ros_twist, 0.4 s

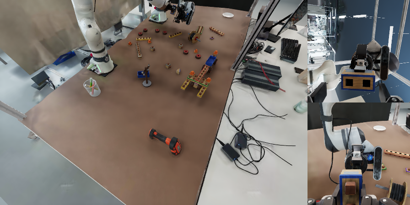R 330 105 309, 15 86 -49, 99 -16 3, 32. L 345 156 272, -11 -89 45, 8 45 89, 80. Camera 821 -1087 765, -29 48 -83, 87 49 -2

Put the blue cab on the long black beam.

right_twist: {linear: {x: 0.001, y: 0.001, z: 0.000}, angular: {x: 0.00, y: 0.00, z: 0.00}}
right_gripper: {position: 0.000}
left_twist: {linear: {x: 0.000, y: -0.002, z: 0.000}, angular: {x: 0.01, y: -0.01, z: 0.00}}
left_gripper: {position: 0.079}
